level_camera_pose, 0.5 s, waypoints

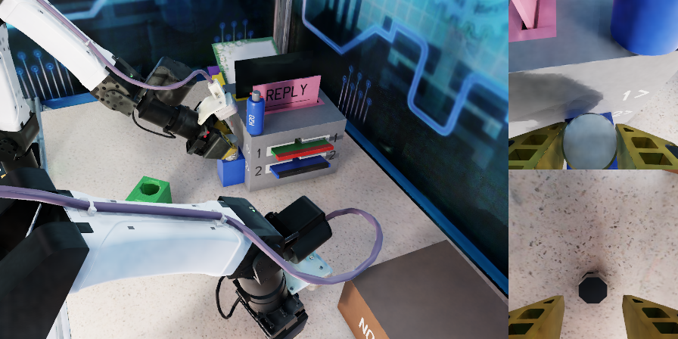R 52 605 333, 20 97 14, 60 0 -80, 41. L -31 559 693, 81 57 13, 17 -1 -99, 33. Camera 658, 2 67 74, 100 -3 0
R513651333520597514560500420041 L492640423581557513517499401033

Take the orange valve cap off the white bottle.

R513651333520597514560500420042 L492625423581557513517499401000
